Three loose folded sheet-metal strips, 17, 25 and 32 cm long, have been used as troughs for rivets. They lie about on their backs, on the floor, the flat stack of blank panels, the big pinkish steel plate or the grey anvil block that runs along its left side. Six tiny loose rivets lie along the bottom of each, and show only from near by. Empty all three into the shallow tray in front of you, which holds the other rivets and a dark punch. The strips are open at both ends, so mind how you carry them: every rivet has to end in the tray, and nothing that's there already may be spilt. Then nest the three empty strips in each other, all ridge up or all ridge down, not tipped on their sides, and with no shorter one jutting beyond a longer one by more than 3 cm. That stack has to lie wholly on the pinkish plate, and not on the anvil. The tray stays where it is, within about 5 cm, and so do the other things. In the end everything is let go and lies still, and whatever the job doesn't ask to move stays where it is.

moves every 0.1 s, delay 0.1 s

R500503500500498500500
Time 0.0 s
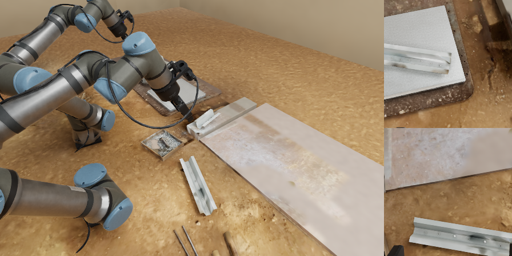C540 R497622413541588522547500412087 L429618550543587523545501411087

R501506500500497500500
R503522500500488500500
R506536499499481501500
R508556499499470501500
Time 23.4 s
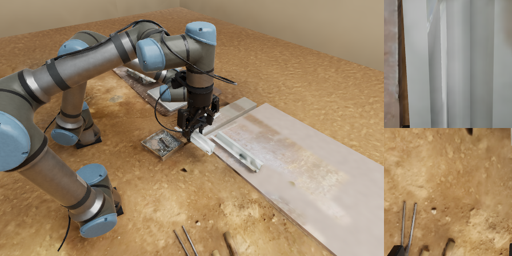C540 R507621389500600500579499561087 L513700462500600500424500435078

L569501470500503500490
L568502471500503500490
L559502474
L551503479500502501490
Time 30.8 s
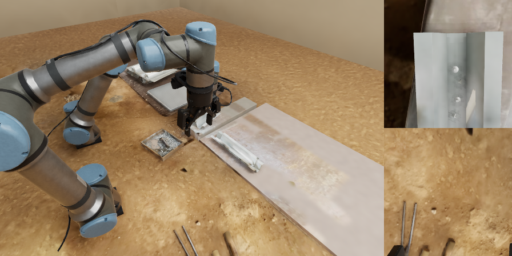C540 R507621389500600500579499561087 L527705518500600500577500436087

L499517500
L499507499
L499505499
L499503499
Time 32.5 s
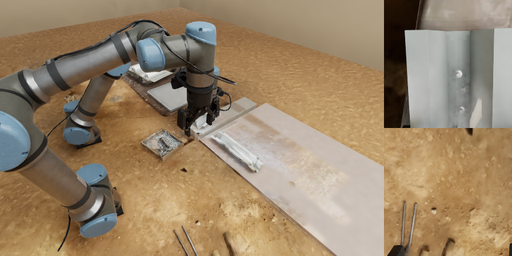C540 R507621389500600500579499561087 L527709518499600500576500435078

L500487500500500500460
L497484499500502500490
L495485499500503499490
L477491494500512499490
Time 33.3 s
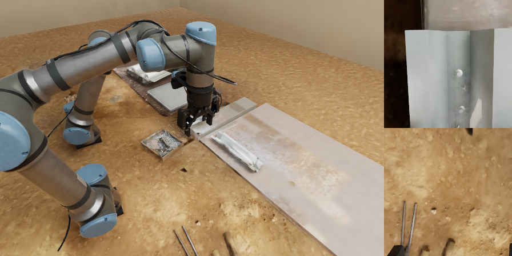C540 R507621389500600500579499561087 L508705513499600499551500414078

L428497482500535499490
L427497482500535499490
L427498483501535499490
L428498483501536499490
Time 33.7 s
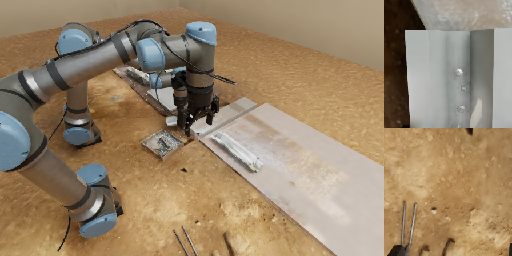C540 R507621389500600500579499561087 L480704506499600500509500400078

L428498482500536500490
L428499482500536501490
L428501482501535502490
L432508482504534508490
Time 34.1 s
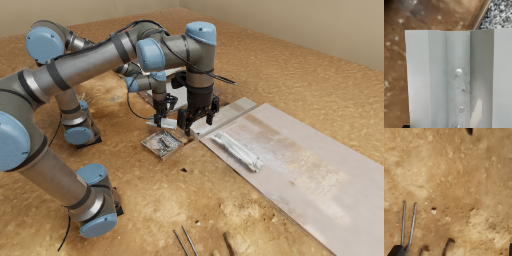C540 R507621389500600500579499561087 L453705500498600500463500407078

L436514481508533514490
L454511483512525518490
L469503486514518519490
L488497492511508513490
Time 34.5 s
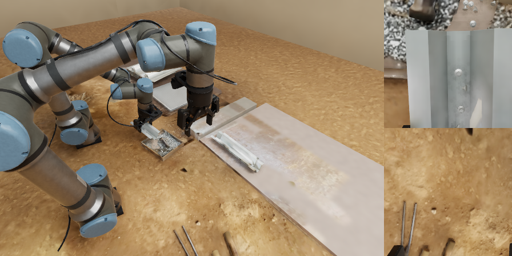C540 R507621389500600500579499561087 L435708494481597517434500424078

L496496496507504508490
L501497500503500502490
L501498500
hold
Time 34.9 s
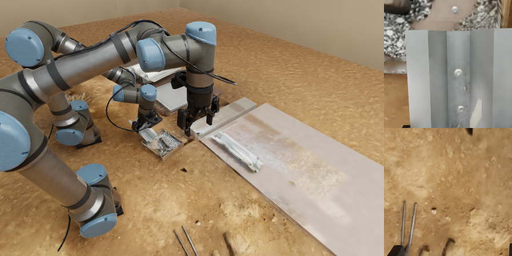C540 R507621389500600500579499561087 L434707493475594524432500426078

hold
hold
L501498500501500502490
L502497499502500503490
L503495498505500505490
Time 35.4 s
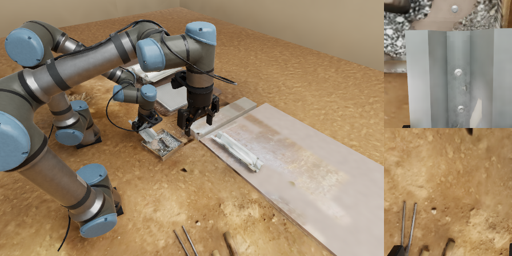C540 R507621389500600500579499561087 L434707492473593525432500426078

L503495498506500506490
L503495498506500506490
L503496498505500506490
L503496498504500505490
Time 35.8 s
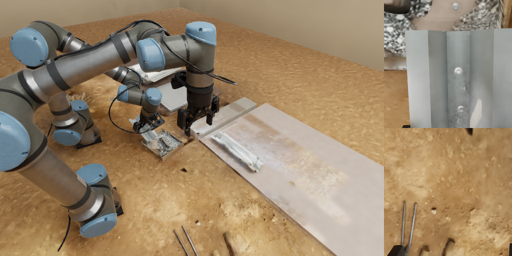C540 R507621389500600500579499561087 L434705492466589531432500426078

L503496498504500505490
L503496498504500505490
L504496497505500506490
L506494496508500509490
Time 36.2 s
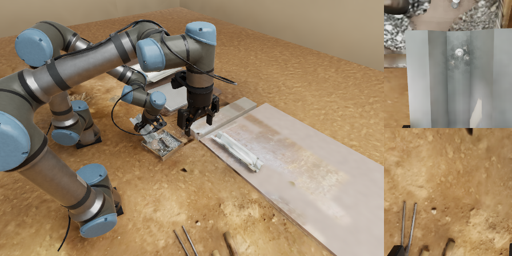C540 R507621389500600500579499561087 L435704491460584536432500426078

L507492495510500511490
L506493495509501510490
L504495497506500506490
L502498498503500503490
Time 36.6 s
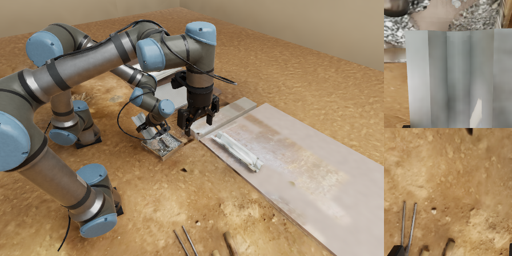C540 R507621389500600500579499561087 L437701489451575545432500427078

hold
hold
hold
hold
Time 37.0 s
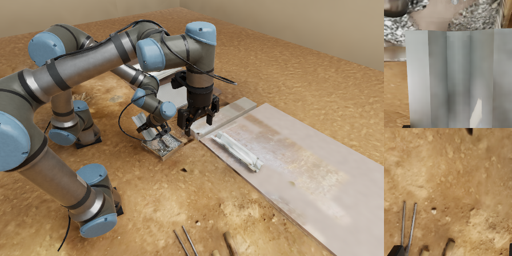C540 R507621389500600500579499561087 L438701489451574546432500426078

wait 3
L499497501498500498490
L498493502496500496490
L493482506489500488490
L490473509484500482490
L490476510480500477490
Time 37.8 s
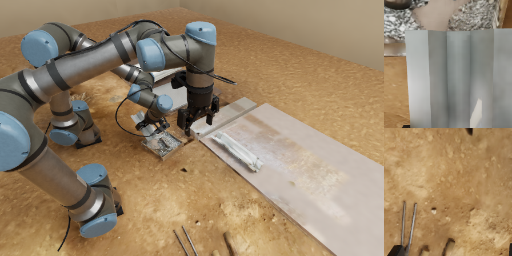C540 R507621389500600500579499561087 L436696491461584536432500427078

L494486508479500476490
L509503501478501476490
L522513495478501476490
L543516485483502482490
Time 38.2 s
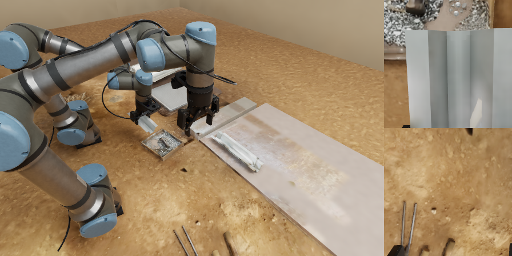C540 R507621389500600500579499561087 L438695492489599510431500427078

L554512480488502487490
L565506475495503495490
L566502474498503498490
L568500473
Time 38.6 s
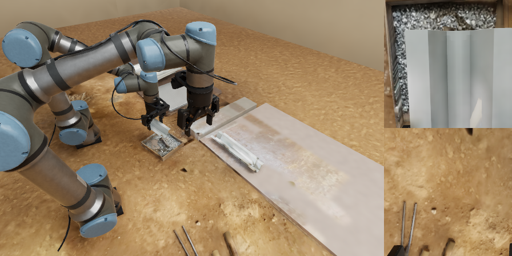C540 R507621389500600500579499561087 L460697483500600500429500429078

L566501474500502500490
L567501473500503500490
L567500473500503500490
L567500473500503500490
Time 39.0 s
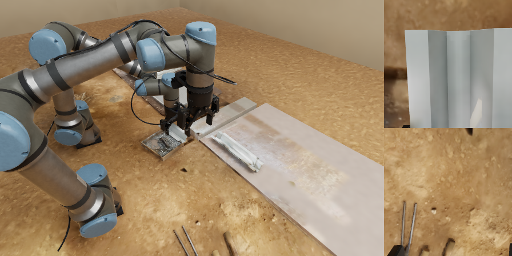C540 R507621389500600500579499561087 L485698473500600500427500432078

L566501474
L567501474500503500490
L566501474
L567501473500503500490
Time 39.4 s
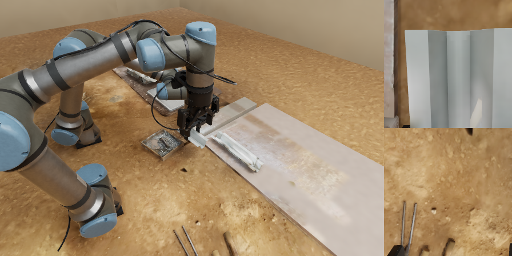C540 R507621389500600500579499561087 L510697463500600500425500434078

L566501473500503500490
L566501474500503500490
L565501475500503500490
L556501478
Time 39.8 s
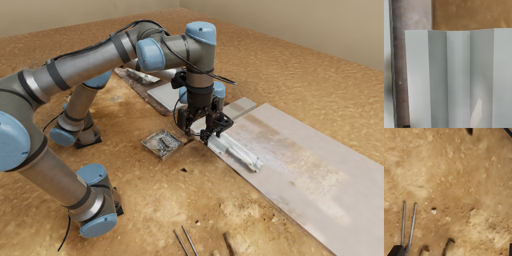C540 R507621389500600500579499561087 L534697453500600500422500437078

L547502481
L528502488500501501490
L516501494
L504500498
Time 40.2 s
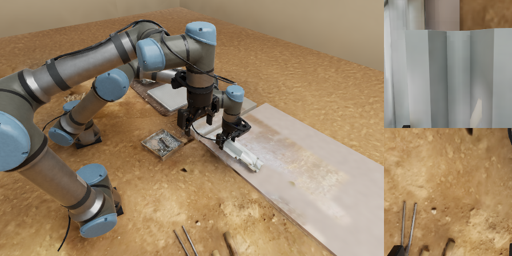C540 R507621389500600500579499561087 L547698448499600500421500438078

hold
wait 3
L502501502
L504501504
L515500513
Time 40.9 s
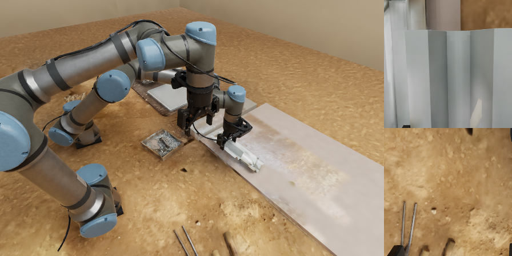C540 R507621389500600500579499561087 L548698448499600500421500438078

L525500520
L532505526
L531509526
L522518519
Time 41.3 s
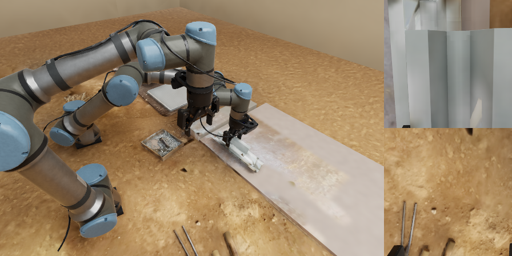C540 R507621389500600500579499561087 L558699456499600500421500438078

L514524511
L505527504
L502526503
L500520501
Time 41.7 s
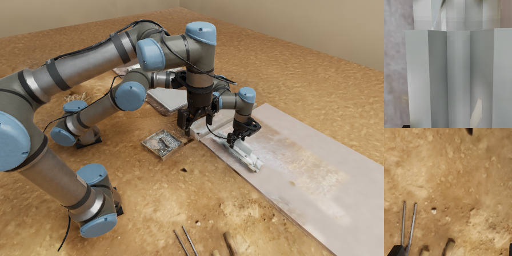C540 R507621389500600500579499561087 L561708459499600500421500438078

L500516501
L500509501
L500506501
L500502501
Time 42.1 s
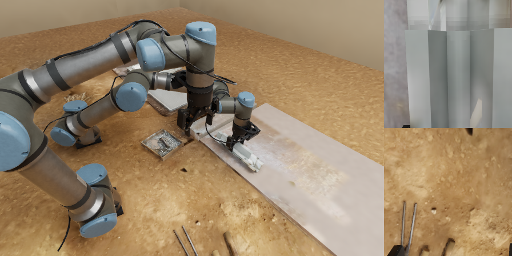C540 R507621389500600500579499561087 L561712459499600500421500438078

hold
hold
hold
L500500501500500500514
L500500501500500500509
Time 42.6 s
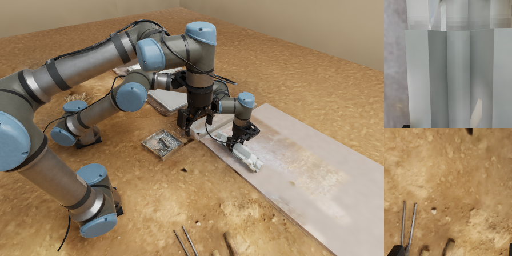C540 R507621389500600500579499561087 L561712459499600500421500438078

L500497500500500500509
L500495500500500499508
L500479500
L500463500
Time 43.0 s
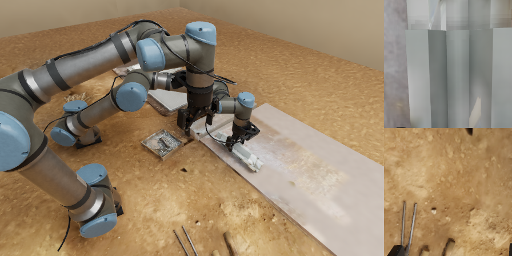C540 R507621389500600500579499561087 L561711459500600500421500438087

L497446500
L493439501
L483434503
L476434504
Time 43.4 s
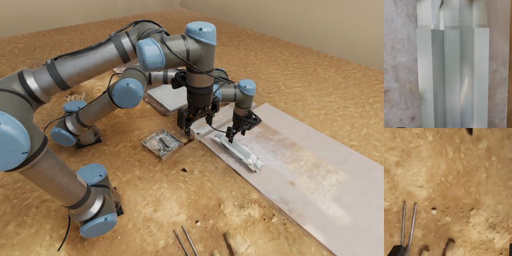C540 R507621389500600500579499561087 L559691459500600500421500438087

L473440504
L475447504
L484465503
L491479502
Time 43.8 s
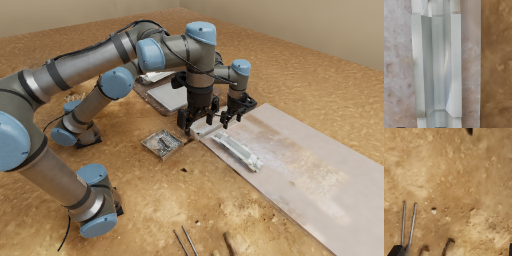C540 R507621389500600500579499561087 L550672461500600500421500438087

L497492500
L499494500
L499497500
L500498500
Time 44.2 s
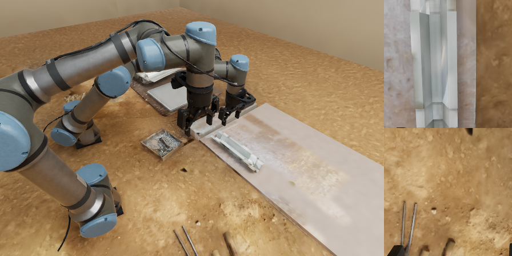C540 R507621389500600500579499561087 L549670461500600500421500438087

hold
L500497500
hold
hold
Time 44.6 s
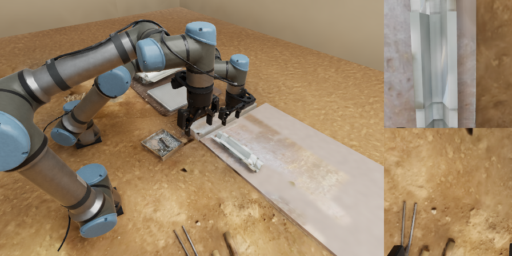C540 R507621389500600500579499561087 L549670461500600500421500438087

hold
hold
hold
hold
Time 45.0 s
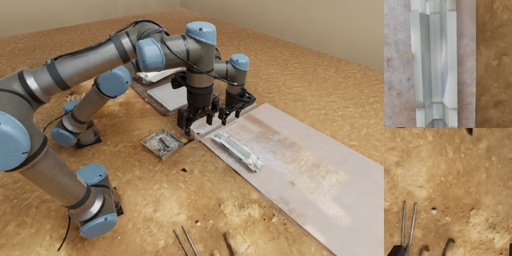C540 R507621389500600500579499561087 L549670461500600500421500438087

hold
hold
hold
hold
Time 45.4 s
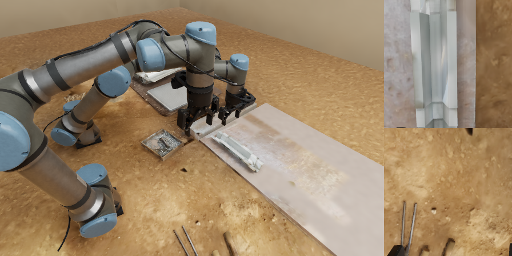C540 R507621389500600500579499561087 L549670461500600500421500438087

hold
hold
hold
hold
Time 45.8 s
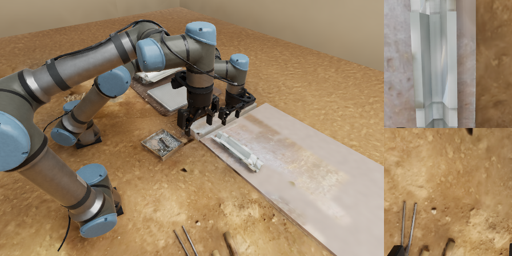C540 R507621389500600500579499561087 L549670461500600500421500438087

done
